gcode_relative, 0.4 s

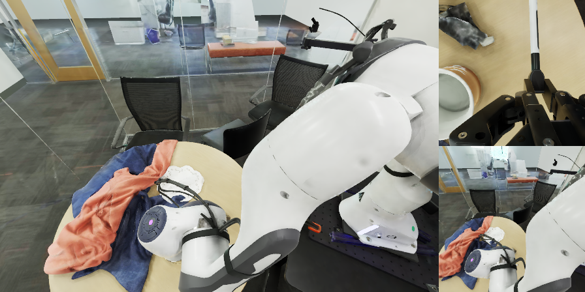R 458 332 121, -20 -15 -97, -77 64 6, 17. Camera 353 450 805, 29 -65 -71, -91 -41 1

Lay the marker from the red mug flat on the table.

G91 G1 X-39.4 Y1.6 Z-56.7 A-6.4 B5.3 C-0.6 S0.0
